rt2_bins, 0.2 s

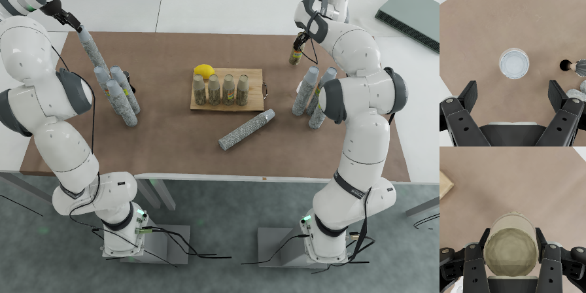R 732 -324 141, 18 20 -96, 72 -70 -1, 52. L 647 611 299, 22 -13 -97, -50 -87 0, 83. Camera -272 -6 1130, 44 2 -90, 3 -100 -1

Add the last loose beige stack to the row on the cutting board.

0 128 128 128 128 128 128 107 128 128 128 128 128 128 14
